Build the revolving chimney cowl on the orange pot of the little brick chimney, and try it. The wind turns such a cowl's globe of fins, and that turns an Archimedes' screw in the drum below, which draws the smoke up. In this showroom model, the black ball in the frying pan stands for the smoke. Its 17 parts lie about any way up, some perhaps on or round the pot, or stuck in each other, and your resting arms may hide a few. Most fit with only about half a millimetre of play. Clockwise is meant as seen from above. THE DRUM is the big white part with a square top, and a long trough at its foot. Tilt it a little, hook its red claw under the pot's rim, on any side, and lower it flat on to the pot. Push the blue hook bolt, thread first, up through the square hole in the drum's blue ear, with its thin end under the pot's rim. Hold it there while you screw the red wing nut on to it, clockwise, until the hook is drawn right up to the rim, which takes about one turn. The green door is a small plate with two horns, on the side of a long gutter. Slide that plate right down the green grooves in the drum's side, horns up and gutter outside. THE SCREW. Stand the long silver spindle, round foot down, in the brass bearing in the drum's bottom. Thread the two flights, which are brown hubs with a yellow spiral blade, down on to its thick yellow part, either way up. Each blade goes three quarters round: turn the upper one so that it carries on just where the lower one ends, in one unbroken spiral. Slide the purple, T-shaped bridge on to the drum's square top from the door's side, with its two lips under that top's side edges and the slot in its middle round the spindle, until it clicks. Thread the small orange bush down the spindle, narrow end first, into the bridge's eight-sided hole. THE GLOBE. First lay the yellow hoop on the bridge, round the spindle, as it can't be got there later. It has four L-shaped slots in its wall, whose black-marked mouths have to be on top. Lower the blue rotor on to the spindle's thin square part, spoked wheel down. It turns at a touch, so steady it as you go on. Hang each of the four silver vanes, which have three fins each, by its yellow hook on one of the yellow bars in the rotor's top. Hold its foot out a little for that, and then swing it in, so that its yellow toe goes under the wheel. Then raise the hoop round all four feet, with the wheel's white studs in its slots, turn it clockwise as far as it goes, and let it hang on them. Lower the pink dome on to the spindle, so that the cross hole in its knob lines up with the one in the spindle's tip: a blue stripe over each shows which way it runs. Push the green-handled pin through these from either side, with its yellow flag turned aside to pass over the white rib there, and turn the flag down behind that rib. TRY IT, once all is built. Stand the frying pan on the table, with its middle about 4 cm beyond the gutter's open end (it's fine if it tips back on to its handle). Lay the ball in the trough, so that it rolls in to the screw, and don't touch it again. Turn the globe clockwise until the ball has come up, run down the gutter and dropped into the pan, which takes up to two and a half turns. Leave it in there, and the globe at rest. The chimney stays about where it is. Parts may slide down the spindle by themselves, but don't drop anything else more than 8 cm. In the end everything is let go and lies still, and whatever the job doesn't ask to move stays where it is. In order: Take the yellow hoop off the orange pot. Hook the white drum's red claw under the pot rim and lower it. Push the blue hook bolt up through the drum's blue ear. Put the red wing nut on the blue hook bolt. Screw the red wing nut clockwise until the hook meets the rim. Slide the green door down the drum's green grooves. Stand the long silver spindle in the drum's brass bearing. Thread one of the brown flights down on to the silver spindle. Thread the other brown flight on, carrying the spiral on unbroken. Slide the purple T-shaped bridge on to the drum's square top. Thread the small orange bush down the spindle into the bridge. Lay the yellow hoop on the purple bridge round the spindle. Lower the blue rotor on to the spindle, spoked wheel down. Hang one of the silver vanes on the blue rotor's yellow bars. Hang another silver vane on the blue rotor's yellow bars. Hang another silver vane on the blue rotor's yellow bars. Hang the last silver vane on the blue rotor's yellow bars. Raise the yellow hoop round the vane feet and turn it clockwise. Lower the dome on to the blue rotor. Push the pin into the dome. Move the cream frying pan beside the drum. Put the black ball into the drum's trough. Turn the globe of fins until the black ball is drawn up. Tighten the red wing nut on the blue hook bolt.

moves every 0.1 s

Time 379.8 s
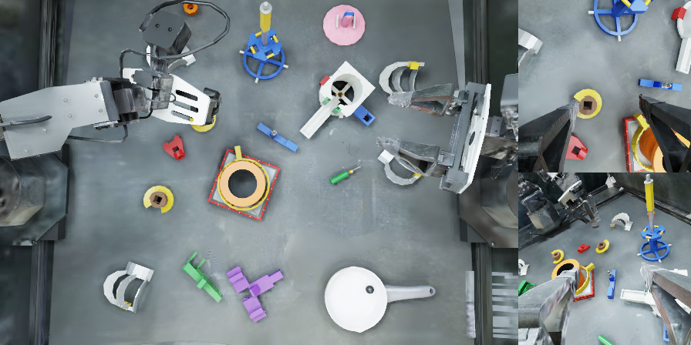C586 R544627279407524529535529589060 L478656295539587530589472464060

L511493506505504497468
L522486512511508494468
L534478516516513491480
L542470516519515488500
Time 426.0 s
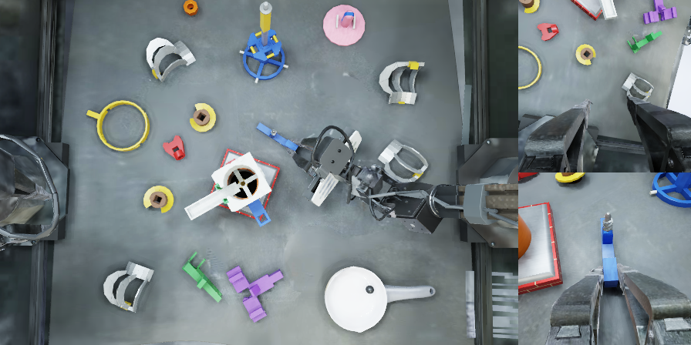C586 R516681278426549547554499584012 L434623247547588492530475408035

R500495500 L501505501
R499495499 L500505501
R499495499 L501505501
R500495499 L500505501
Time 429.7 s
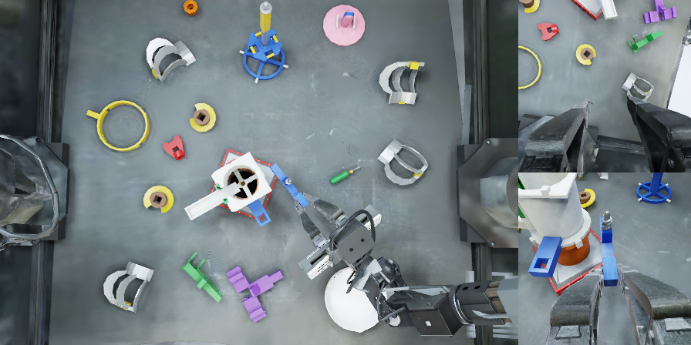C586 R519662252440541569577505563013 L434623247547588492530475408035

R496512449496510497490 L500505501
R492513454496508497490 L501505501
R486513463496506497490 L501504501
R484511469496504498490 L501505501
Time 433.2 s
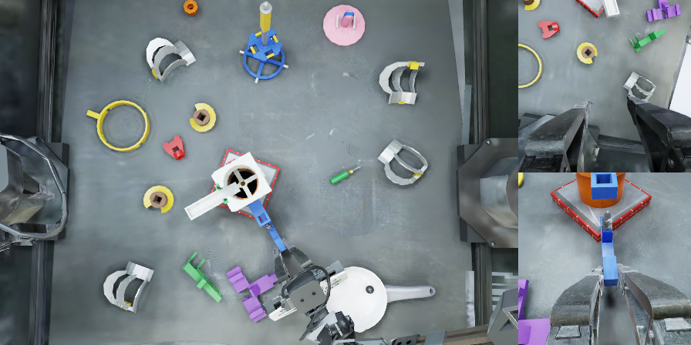C586 R511676231457552574586499551013 L434624247545589492531476408035

R489484506495500503490
R490485504495500503490
R490484503496500503490
R490485504495500502490
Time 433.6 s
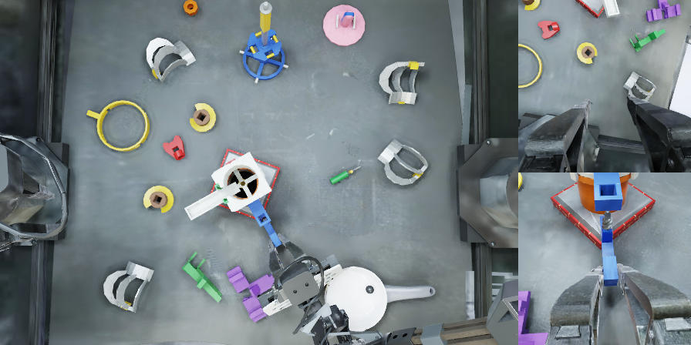C586 R509676233458554573586500551013 L434624247545589492531476408035

R491485502495500503490
R493486501496500503490
R495487500497500503490
R496486499498500503490
R496483499498500503490
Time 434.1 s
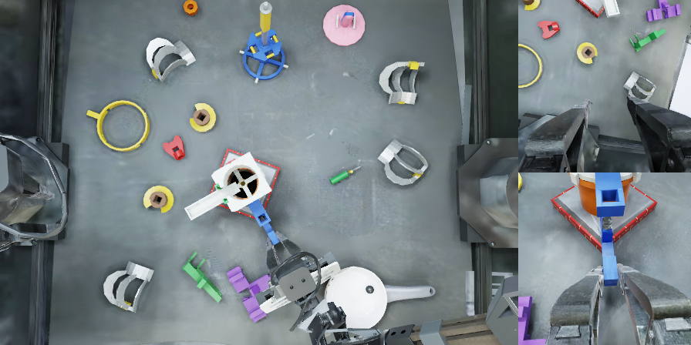C586 R508675234458555572586500550013 L434624247545589492531476408035

R496480499498500503490
R496480499497500503490
R496481499497500504490
R495481498498499505490
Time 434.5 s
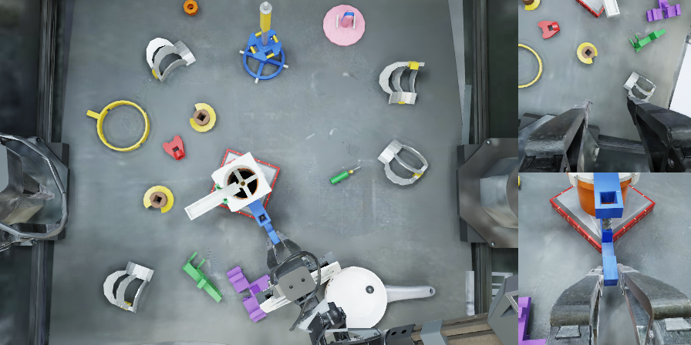C586 R508675234459556572587499550013 L434624247545589492531476408035

R495482498498499504490
R495482499498499504490
R495482499498500504490
R495482498498499504490
R495483499498499504490
R495482498498499505490
R495482499498500504490
R496483499498499504490
R495482498498499504490
R495482499498499504490
R495482499498500504490
R495482498498499504490
R495482498498499504490
R495482499498500505490
R495482499498500505490
R495482498498499504490
R495482499498499504490
R496483499498499504490
R495482499498500505490
R495482499498500504490
R495482499498500504490
R495482499498499504490
R495482500498499505490
R495480500499499505490
R496479501499499505490
R496479501499500505490
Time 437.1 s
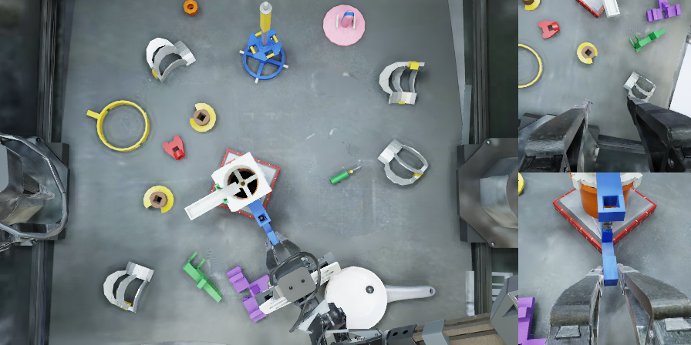C586 R508674234458556572586500551013 L434624247545589492531476408035

R497481502499500505490
R497482501498500505490
R497482500498499504490
R497483501498500504490
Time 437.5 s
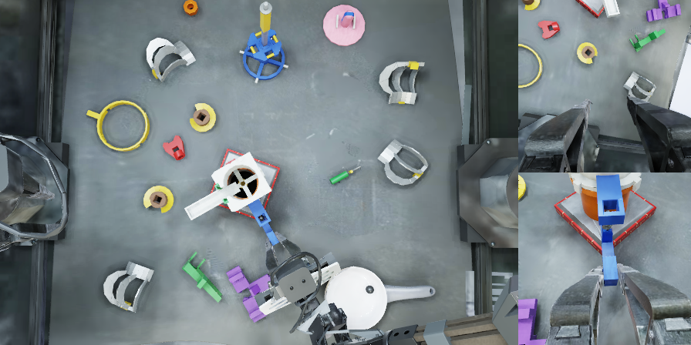C586 R507673234458556572586501550013 L434624247545589492531476408035

R498484501499500504490
R498484502499500504490
R498484501499499503490
R498485501499500503490
R497484501499499504490
R497484501499500504490
R497484501499500503490
R498485501499500503490
R498485500498499504490
R497485500498499504490
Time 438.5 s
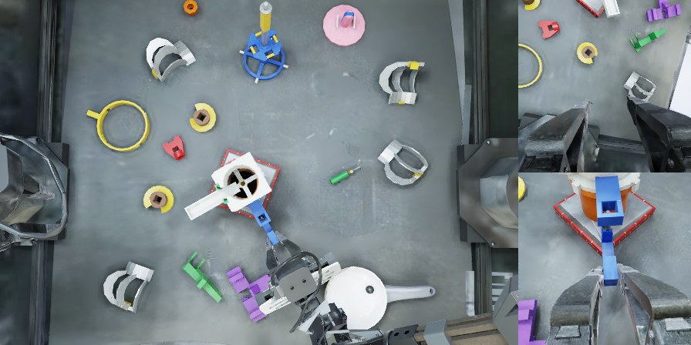C586 R508673234458555572587501550013 L434624247545589492531476408035

R497484500498499503490
R497484500499499503490
R497484500499500504490
R497484501499500504490
R497484500499499504490
R497485500499499504490
R497484500498499504490
R498484500498500503490
R497485500498500503490
R497484500499500504490
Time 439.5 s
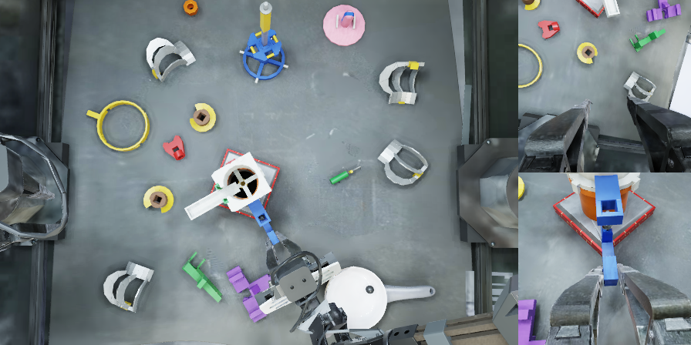C586 R508673234458556572587501550013 L434624247545589492531476408035

R497484500499499504490
R497484500499499504490
R496484499498499504490
R497484499498499504490
R497482500498499503490
R498479500498500503490
R498478500498500503490
R497476500498500503490
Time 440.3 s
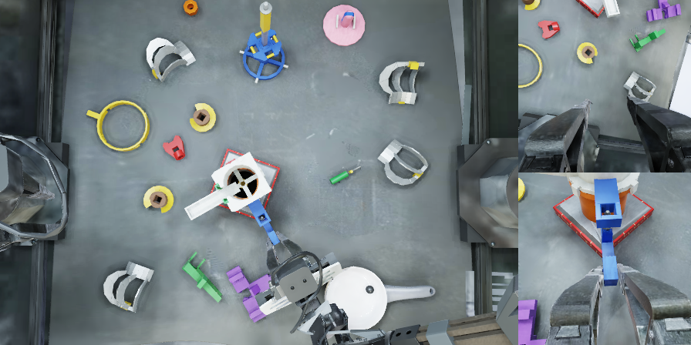C586 R508672234458556572587501550013 L434624247545589492531476408035

R497475499498500503490
R497475500497500504490
R496474500497500505490
R496474499498500504490
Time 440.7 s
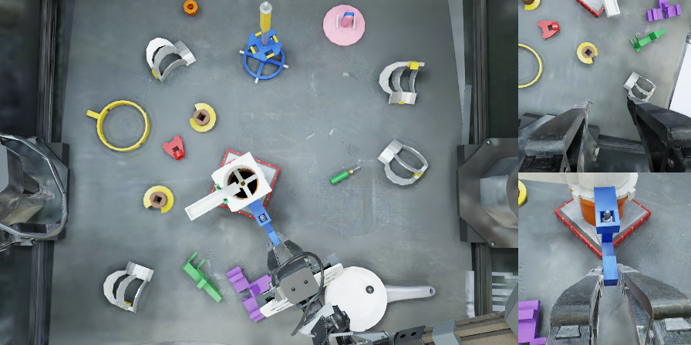C586 R508670234459557571587501550013 L434624247545589492531476408035

R496476500498500504490
R496475500498500504490
R496477500498499504490
R496480500498500504490
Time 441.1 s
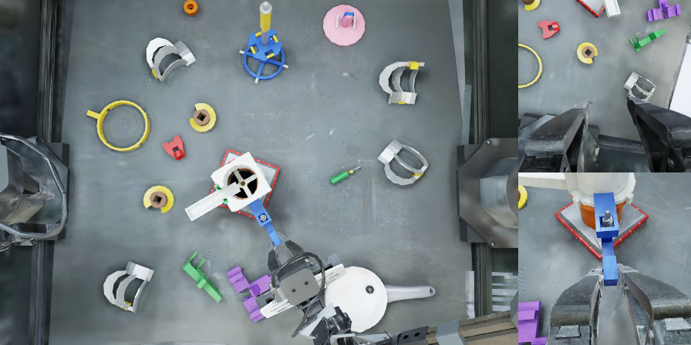C586 R508668234459557571587500550013 L434624247545589492531476408035

R495480499498500505490
R495481499498500505490
R495481498498499505490
R495481499498499504490
R496481498498499504490
R495481498498499505490
R495482498498499505490
R495481499498499505490
R495481498498499505490
R495482499498499504490
R495481499498499505490
R495481499498500505490
R496482499498499504490
R495482499498499504490
R496482499498499505490
R496482499498499505490
R495482499498499504490
R496483499498500504490
R496483499498500504490
R496483499498500504490
R496482498498499505490
R496482498499499505490
R495482499499499504490
R497484499502499505490
R497486498505498507490
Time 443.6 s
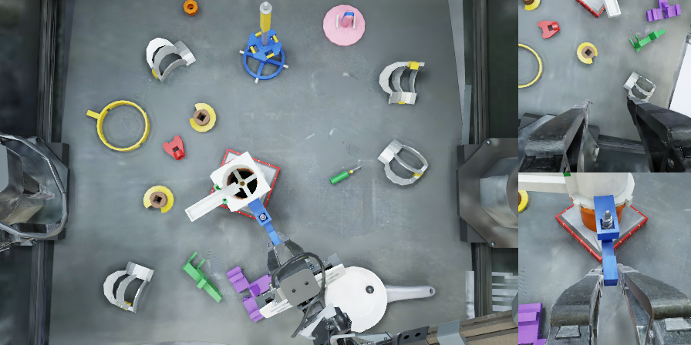C586 R508667234459556572587500549013 L434624247545589492531476408035

R498486498507498508490
R499489498509498507490
R500488498509498507490
R500487499509498508490
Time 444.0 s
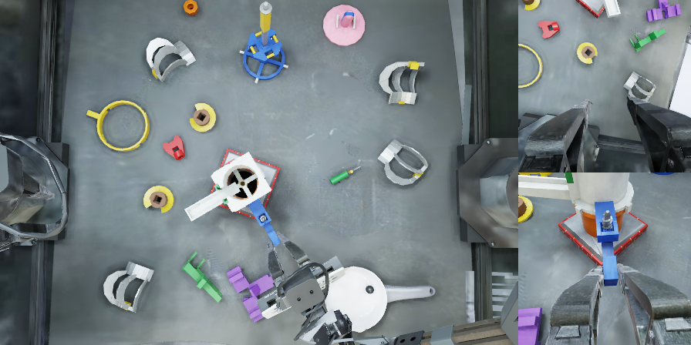C586 R508667235456546577587501550013 L434624247545589492531476408035

R500485498509498509490
R499484498510498509490
R499484498510498508490
R500484498509498508490
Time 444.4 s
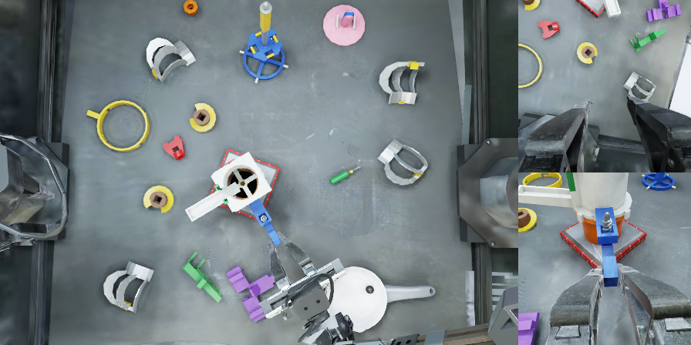C586 R508666235453535581586501550013 L434624247545589492531476408035

R499483497509498509490
R499484497509498509490
R499484497506498507490
R499485497503498505490
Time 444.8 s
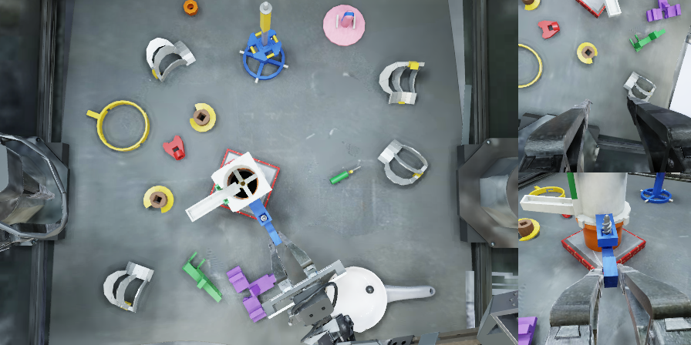C586 R508666235451526583586501551013 L434624247545589492531476408035

R499485497501498504490
R498486497501498504490
R499485497501498504490
R499486496501498504490
R498486497501498504490
R498486497500498504490
R499486497500498503490
R498486496500498503490
R499486497500498503490
R498486497500498504490
R498486497500498503490
R499486496500498503490
R499486497500498503490
R499486497500498503490
R499486497500498503490
R498486497500498503490
R499486496500498503490
R499486496500498503490
R498486496500498503490
R499486497500498503490
R498486496500498503490
R498486497500498503490
R498486496500498503490
R500485496500498504490
R501484495499498504490
R501484496500499504490
R501484495500498504490
R501484495500498504490
R501484494499498504490
R501484495499498504490
R501484495500498503490
R500484495500498503490
R500484495499498504490
R501484495499499504490
R501484495499499503490
R500484495499498504490
R501484495499498504490
R501483495499499504490
R500484495499498504490
R501484495499499503490
R500484495499498504490
R500484495499498504490
R501485495499498503490
R500483495499498504490
R500484495499498504490
R501485495499498503490
R501484495499499503490
R500483495499498504490
R501484495499498503490
R501484495499499503490
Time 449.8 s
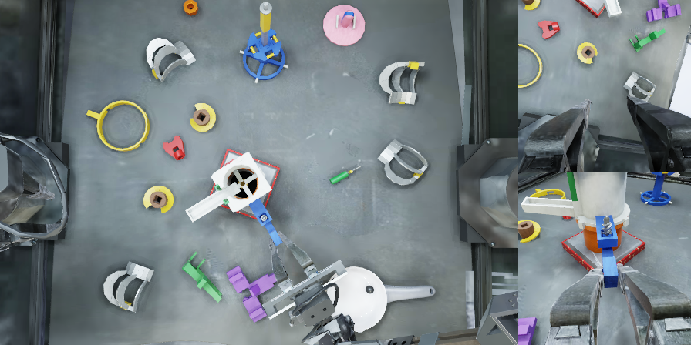C586 R508666235451525583586501551013 L434624247545589492531476408035

R500484495499498504490 L505503502497494502521
R500484495499498504490 L510506504494489506521
R500484496499499503490 L515511508491483509512
R500485495499498503490 L518513510489480510500
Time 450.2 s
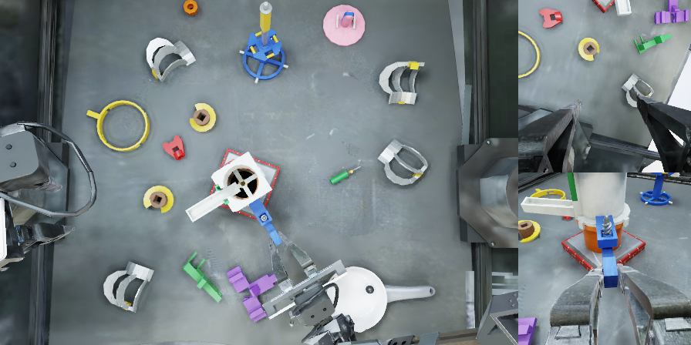C586 R508666235451525583586501551013 L437628249538592492545473415055

R500484495499498503490 L519515512487477510500
R500485495499499503490 L520516514487476510500
R500484495499499504490 L520518518486474511500
R500484495499498504490 L520518520485474510500
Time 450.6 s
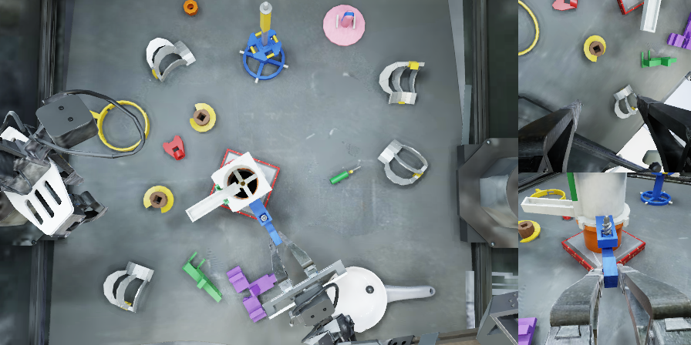C586 R508666235451525583586501551013 L442634253529595487569470434055

R500484495499498503490 L519518522485473510500
R500484495499499503490 L518518524485472509500
R500484495499498504490 L517518525485472508500
R500484495499498504490 L516518527485472507500
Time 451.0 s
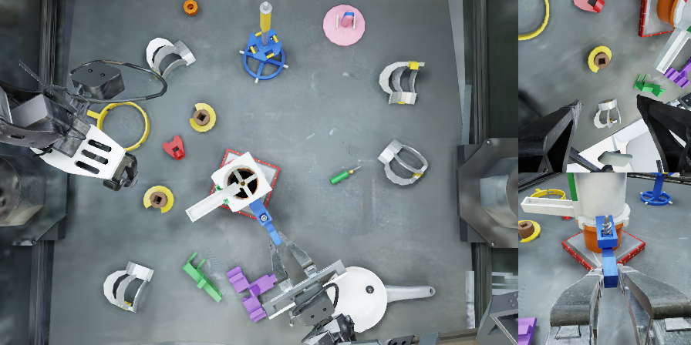C586 R508666235451525583586501551013 L449644262521595477591473470055

R500484495499498503490 L514519528485472507500
R500485495499499503490 L512519530485472507500
R500484495499498503490 L510519531485472506500
R500485495499498504490 L509519532485471505500
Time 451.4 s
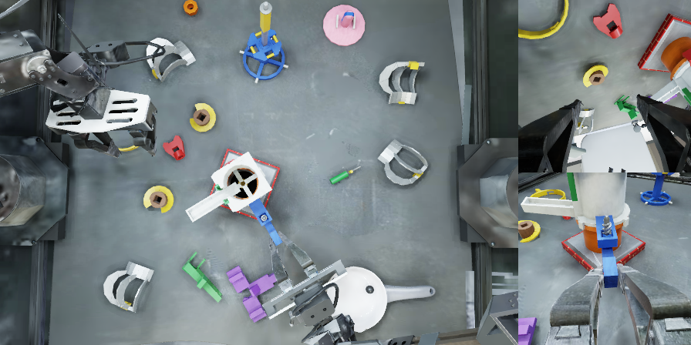C586 R508666235451525583586501551013 L452652271521592466598481507055

R500485495499498504490 L506519531485472505500
R500484495499498503490 L505519532485472504500
R500485495499499503490 L505519528487474504500
R500485495499498503490 L504520525489477503500
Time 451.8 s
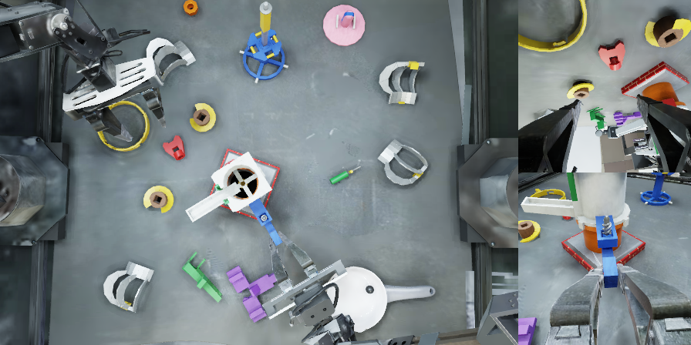C586 R508666235451525583586501551013 L453661281526587458591492540055

R500485495499498503490 L504518516491482502500
R501485495499498503490 L504517510493486501500
R500485495499498503490 L505515502496491500500
R500484495499498503490 L504515496497495500500
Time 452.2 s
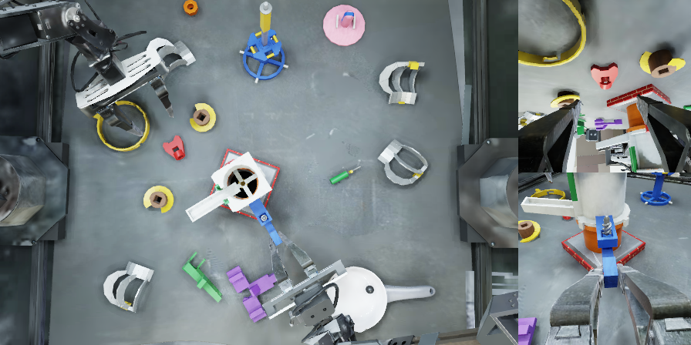C586 R508666235451525583586501551013 L455668285531584456585497553055

R500485494499498503490 L502508494498497500500
R500485495499499504490 L500502495
R500486495499498503490 L501498496
R500485495499498503490 L500498497
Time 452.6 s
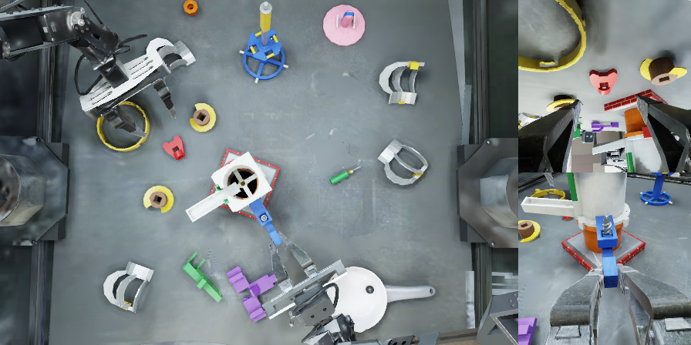C586 R508666235451525583586501551013 L456670285531584456583498555055

R500484495499498503490 L499497495
R500485495499498503490 L500497496
R500484495499498503490 L499497496
R500485495499498503490 L500497496
R500484495499499504490 L500497496
R500485495499498503490 L499497496
R500485495499498503490 L500496496
R500484495499498504490 L500497497
R500485495499498503490 L500496497
R500485496499499503490 L500497496
R500485495499498503490 L500497496
R500485495499499503490 L500496496
R500485495499499503490 L500496496
R500485495499498503490 L500497497
R500485495499498503490 L500496496
R500485495499498503490 L500497496
R500485495499499504490 L500497496
R500485495499499504490 L500496497
R500485495499498503490 L500497497
R500485495499498503490 L500497496
R500485495499498503490 L500496496
R500485496499499503490 L501502493
R500484495499498503490 L503508488
R500485495499498503490 L504512484499501500500
R500485495499498504490 L504513484
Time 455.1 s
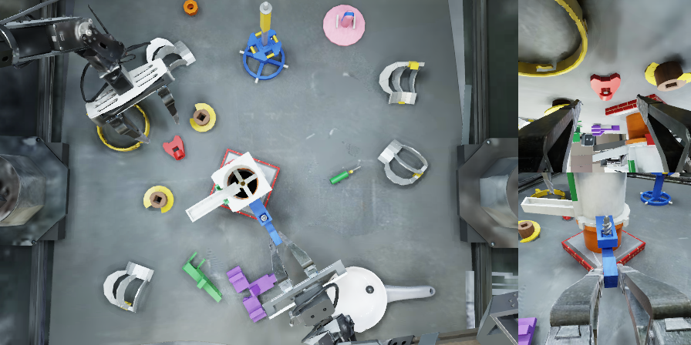C586 R508666235451525583586501551013 L457674282531584456583498555055

R500485495499499503490 L503508489
R500485495499498503490 L503506490
R500485495499498503490 L503506491
R500485495499499503490 L503507491
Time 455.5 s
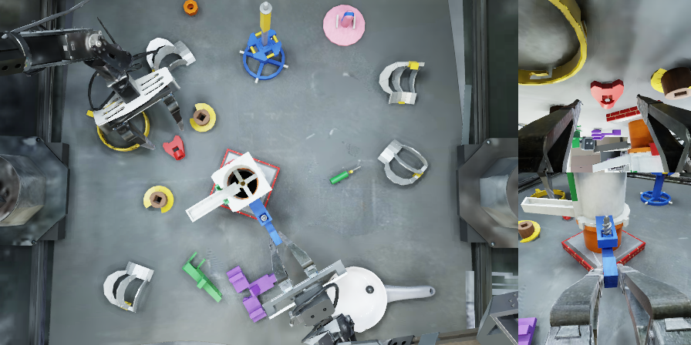C586 R508666235451525583586501551013 L458677280531584455583499555055

R500485495500498503490 L502503492
R500485494499498504490 L502502493
R500485495499499503490 L502503493
R500486496499499503490 L501504492
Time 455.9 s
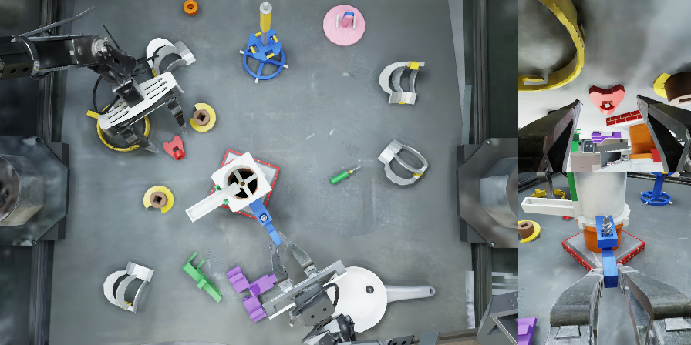C586 R508666235451525583586501551013 L459679279531584455583499555055

R500485495499498503490 L501504491
R499485495499498504490 L501503492
R500485495499499503490 L501501494
R500485495499498503490 L500499495
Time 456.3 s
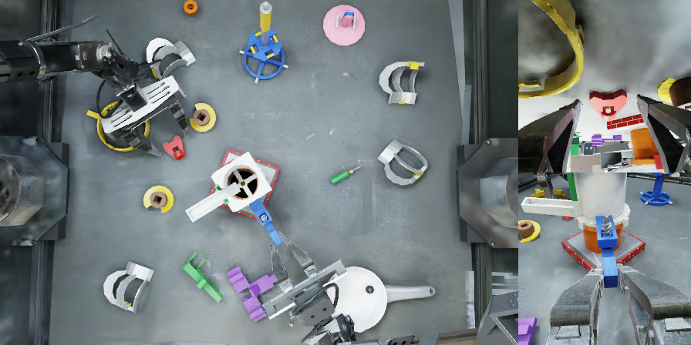C586 R508666235451525583586501551013 L459681278531584455583499555055

R500485495500498503490 L500497496499501500460
R500485495499499504490 L499497496499501500460
R500485495499498503490 L500496497500501499460
R500485495499498503490 L501496497500500499464
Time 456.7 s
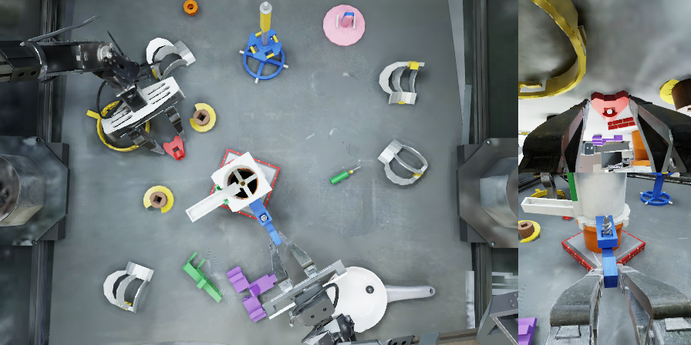C586 R508666235451525583586501551013 L459682278530584455583500555037

R500485494499498503490 L501496497500500499464
R500485495499498503490 L500496497500501499464
R500486495499498503490 L501496498
R500486495500499503490 L500496497
R500486496500499503490 L500496497
R500485495499498503490 L500496496
R499485495499498503490 L500496497
R500485495499498503490 L500496497
R500485495499499503490 L501496497
R500486495499499503490 L501496497
R500485495499499504490 L501496497
R500486495499499503490 L500496498
R500486495499498503490 L500496498
R499485495499498504490 L500496498
R500486495499498503490 L500496498
R499485495499498503490 L500496498
R500485495499498503490 L500496498
R500485495499499503490 L500496498
R500485495499499503490 L500498499
